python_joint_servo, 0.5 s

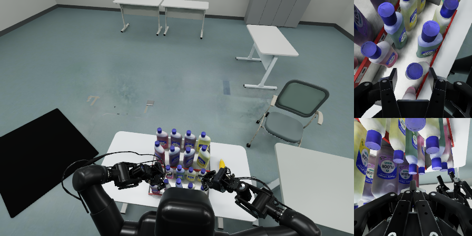R joints 105 -70 -29 125 -87 10 9, 326 -120 284, 43 68 -59, -85 53 -1, 0. L joints -124 40 47 -118 70 -16 -6, 310 92 214, 22 -45 -87, -90 -43 -1, 54. Camera -42 8 1223, 65 4 -76, 9 -100 3
right.servo_j([1.832, -1.222, -0.498, 2.181, -1.517, 0.170, 0.166])
right.gripper.move(0.000)
left.servo_j([-2.156, 0.693, 0.823, -2.058, 1.229, -0.271, -0.113])
left.gripper.move(0.054)

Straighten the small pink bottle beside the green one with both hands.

right.servo_j([1.728, -1.015, -0.390, 2.187, -1.484, 0.134, 0.041])
left.servo_j([-2.115, 0.738, 0.850, -1.987, 1.407, -0.198, -0.283])
